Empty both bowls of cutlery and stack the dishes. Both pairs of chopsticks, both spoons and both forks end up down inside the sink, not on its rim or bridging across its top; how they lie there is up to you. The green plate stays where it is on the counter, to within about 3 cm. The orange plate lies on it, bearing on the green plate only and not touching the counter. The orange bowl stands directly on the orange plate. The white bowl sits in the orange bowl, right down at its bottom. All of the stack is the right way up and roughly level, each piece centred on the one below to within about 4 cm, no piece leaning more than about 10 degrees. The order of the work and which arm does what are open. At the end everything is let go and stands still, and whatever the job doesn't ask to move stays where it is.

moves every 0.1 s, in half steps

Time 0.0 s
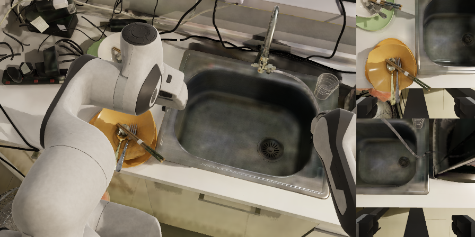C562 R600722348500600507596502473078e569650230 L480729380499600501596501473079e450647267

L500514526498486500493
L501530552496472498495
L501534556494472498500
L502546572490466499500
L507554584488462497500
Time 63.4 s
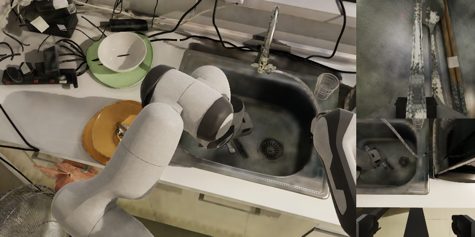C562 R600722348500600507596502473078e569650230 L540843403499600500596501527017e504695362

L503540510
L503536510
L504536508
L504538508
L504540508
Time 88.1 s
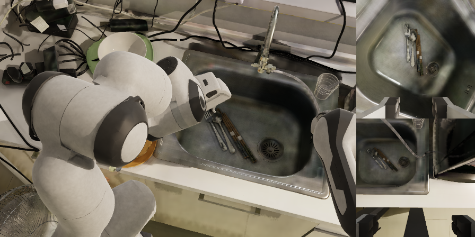C562 R600722348500600507596502473078e569650230 L520773394541591501586461533034e463645326

L396492442502510500500
L390492440504512498500
L407494449506508502500
L409492451508508498500
L413492449508508492500
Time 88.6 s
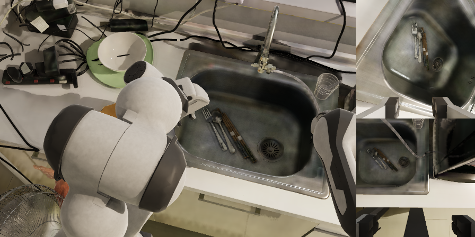C562 R600722348500600507596502473078e569650230 L504771389545589498586457528034e476642308

L404492444505510488500
L421496451505506490500
L423494451505506488500
L423492447507506486500
L414490443507508484500
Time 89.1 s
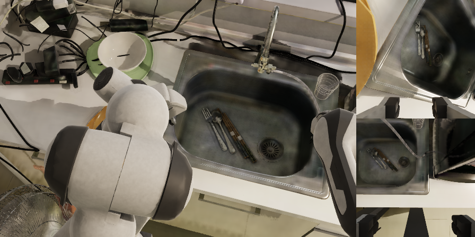C562 R600722348500600507596502473078e569650230 L490770383553585497583450524034e478642303

L429492448507506488500
L425490448505508488500
L421490445505510488500
L408488441505512484500
L425492448505508488500
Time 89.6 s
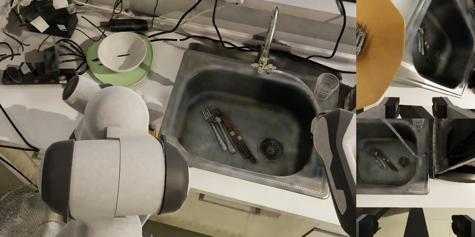C562 R600722348500600507596502473078e569650230 L476768378560580497579442520034e476642301

L425494448505508486500
L427494446505510484500
L420494443505512482500
L437498450505510484500
L437504452505508482500
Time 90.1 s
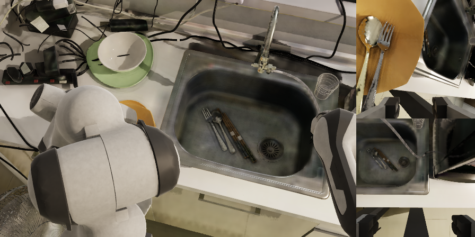C562 R600722348500600507596502473078e569650230 L461766371565576496575436517034e472641303

L437508452503510478500
L429512452502512474500
L444510465505510476500
L444520471506508474500
L444528471506510472500
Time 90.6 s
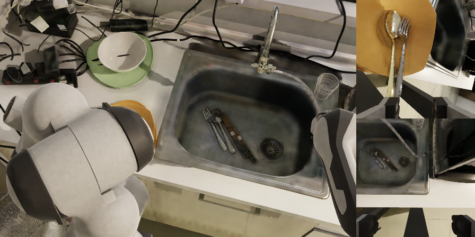C562 R600722348500600507596502473078e569650230 L447768364570571493571431513034e462641308

L444534469504512472500
L452530475504510474500
L481536483505508476500
L505536488505506480500
L519536489505506484500
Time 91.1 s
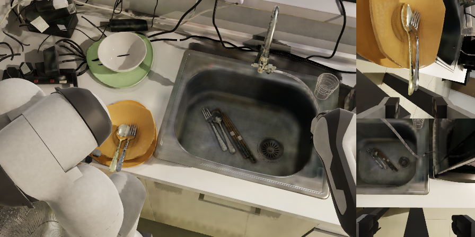C562 R600722348500600507596502473078e569650230 L440774360577564490564424512034e447642315

L519534489507506488500
L517530491508506492500
L515526491508504492500
L517522491506504494500
L517522491506504494500
